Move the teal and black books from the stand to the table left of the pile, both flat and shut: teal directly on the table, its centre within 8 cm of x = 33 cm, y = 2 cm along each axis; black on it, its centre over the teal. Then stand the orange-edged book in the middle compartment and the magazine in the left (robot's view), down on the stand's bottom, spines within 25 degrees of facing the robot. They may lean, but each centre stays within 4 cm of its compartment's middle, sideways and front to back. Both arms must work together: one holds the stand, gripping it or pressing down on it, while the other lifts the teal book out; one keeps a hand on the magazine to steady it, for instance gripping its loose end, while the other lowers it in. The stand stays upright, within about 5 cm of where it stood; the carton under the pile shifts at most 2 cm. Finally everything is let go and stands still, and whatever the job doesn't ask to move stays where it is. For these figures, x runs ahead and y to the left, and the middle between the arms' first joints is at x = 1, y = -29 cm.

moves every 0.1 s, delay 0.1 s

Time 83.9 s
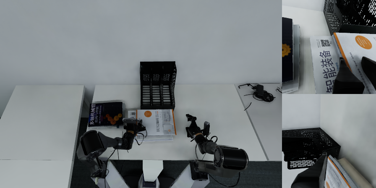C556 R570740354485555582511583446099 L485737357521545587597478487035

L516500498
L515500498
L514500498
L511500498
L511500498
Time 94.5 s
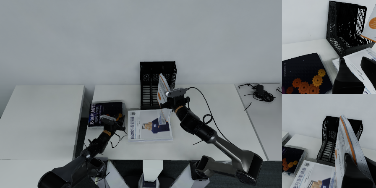C556 R536668365485546588598495519015 L460710356535521591594489466035

R491502539500507501490
R491502544501508501490
R493502534501506501490
R494501534501506501490
R494499537500507501490
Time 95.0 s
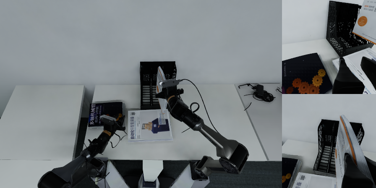C556 R533670380493546589599495511015 L460710356535521591594489466035

R493499543501507501490
R495499533501506501490
R496503533500506501490
R496505537500507502490
R497505537500507502490
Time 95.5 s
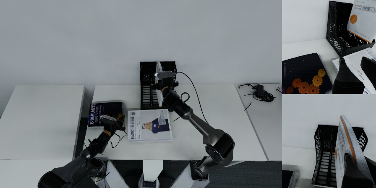C556 R530671394499545589600495503015 L460710356535521591594489466035

R500516533500507503490
R502525529501506504490
R503523522501505504490
R505529514501503504490 L502504498498500501500
R507535508500503504490 L504507496497500501500
